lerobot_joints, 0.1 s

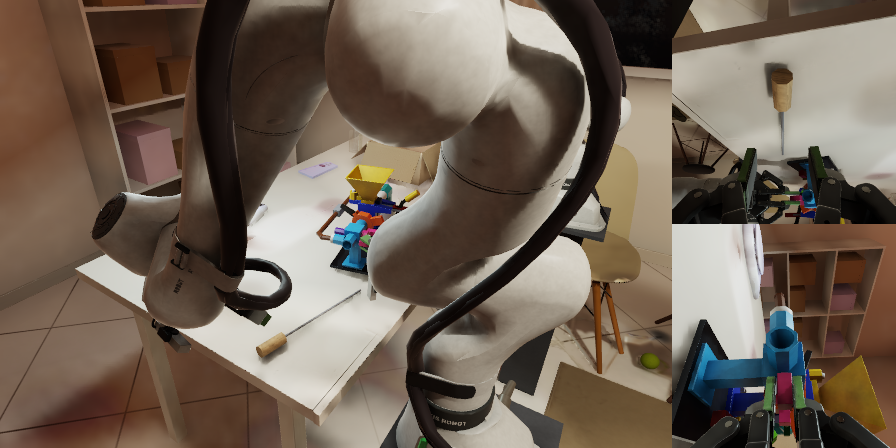R joints 70 73 26 -65 -104 68 47, 331 150 101, 95 -30 0, 0 0 100, 13. L joints -70 -23 92 -149 -9 131 -53, 370 501 115, -10 -57 -82, 99 -16 -1, 44. Camera -104 936 642, 49 -73 -48, -83 -55 -1
{"right_j1.pos": 69.5, "right_j2.pos": 73.2, "right_j3.pos": 26.4, "right_j4.pos": -65.2, "right_j5.pos": -103.9, "right_j6.pos": 68.4, "right_j7.pos": 47.3, "right_grip.pos": 15, "left_j1.pos": -70.0, "left_j2.pos": -23.0, "left_j3.pos": 92.3, "left_j4.pos": -149.2, "left_j5.pos": -9.5, "left_j6.pos": 131.3, "left_j7.pos": -52.8, "left_grip.pos": 51}

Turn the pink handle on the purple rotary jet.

{"right_j1.pos": 68.4, "right_j2.pos": 71.8, "right_j3.pos": 27.5, "right_j4.pos": -66.8, "right_j5.pos": -103.2, "right_j6.pos": 69.4, "right_j7.pos": 50.2, "right_grip.pos": 0, "left_j1.pos": -70.0, "left_j2.pos": -23.0, "left_j3.pos": 92.3, "left_j4.pos": -149.2, "left_j5.pos": -9.5, "left_j6.pos": 131.3, "left_j7.pos": -52.8, "left_grip.pos": 51}
